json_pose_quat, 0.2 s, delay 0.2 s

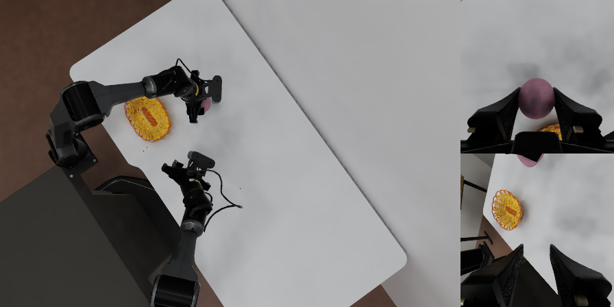R 249 66 100, 0 60 -80, 45 -72 -53, 42. L 413 205 79, 18 -14 -97, -57 -82 1, 56. Camera 328 -88 1299, 6 9 -99, 83 -55 0
{"right": {"position": [0.249, 0.066, 0.100], "rotation": [0.306, -0.923, -0.220, -0.073], "gripper": 0.042}, "left": {"position": [0.413, 0.205, 0.079], "rotation": [0.039, 0.948, -0.298, 0.109], "gripper": 0.056}}

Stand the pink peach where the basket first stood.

{"right": {"position": [0.240, 0.116, 0.090], "rotation": [0.318, -0.946, -0.046, -0.046]}, "left": {"position": [0.419, 0.207, 0.032], "rotation": [0.039, 0.943, -0.314, 0.105], "gripper": 0.045}}
